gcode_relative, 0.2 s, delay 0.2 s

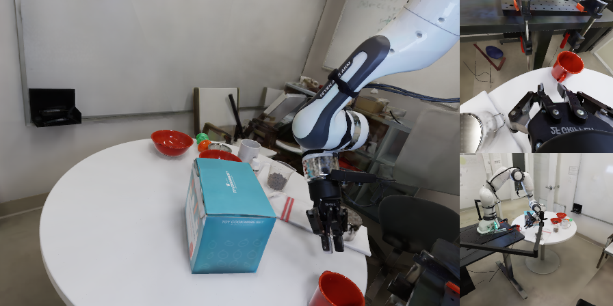R 352 -91 83, -63 30 -71, 29 95 14, 41. Camera 247 504 504, 57 -70 -42, -69 -69 22

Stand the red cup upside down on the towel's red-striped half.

G91 G1 X-0.7 Y3.9 Z-0.5 A0.1 B2.5 C-2.9 S41.9
